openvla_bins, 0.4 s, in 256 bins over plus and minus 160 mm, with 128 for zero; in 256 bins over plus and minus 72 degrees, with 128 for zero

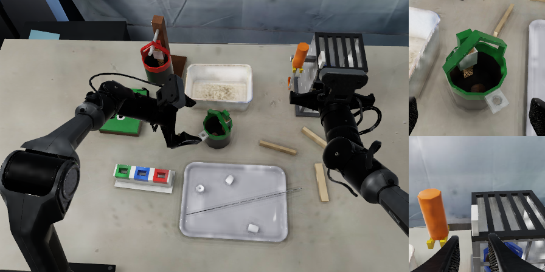R 262 -128 740, 7 -75 66, 100 5 -6, 24. L -29 -36 853, 77 19 61, 14 89 -44, 100. Camera 850, -3 -44 -90

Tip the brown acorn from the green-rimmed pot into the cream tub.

130 112 141 129 128 128 62 153 133 142 129 129 128 255
